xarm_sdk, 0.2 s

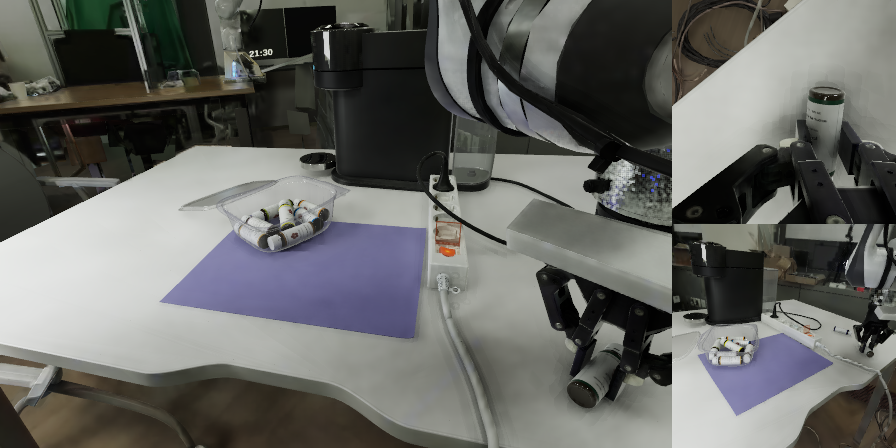R 373 -382 15, 0 0 -100, 59 81 0, 26. Camera 74 -239 306, 84 28 -46, 30 -95 -5
arm.set_servo_cartesian([373.4, -381.7, 15.0, 179.9, -0.1, 144.2])
arm.set_gripper_position(248)

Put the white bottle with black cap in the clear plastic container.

arm.set_servo_cartesian([372.3, -379.8, 19.8, 179.9, -0.1, 144.2])
arm.set_gripper_position(4)
